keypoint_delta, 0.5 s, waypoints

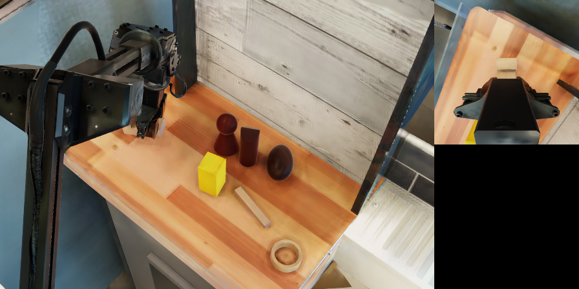R -97 624 489, -17 99 1, 24 3 97, 28. Camera 672, 0 81 58, 100 0 0

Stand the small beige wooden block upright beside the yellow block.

R444494501635483482624482427
